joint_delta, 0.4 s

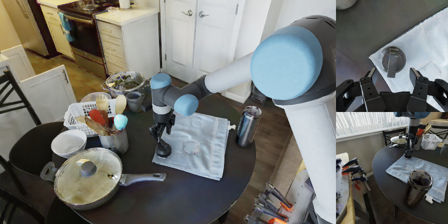R joints -185 -53 95 -132 -90 0, 658 73 137, 0 0 -100, -9 -100 0, 58. Camera 203 549 825, 51 -57 -64, -75 -66 -1

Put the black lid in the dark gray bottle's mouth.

R502544509446500581482
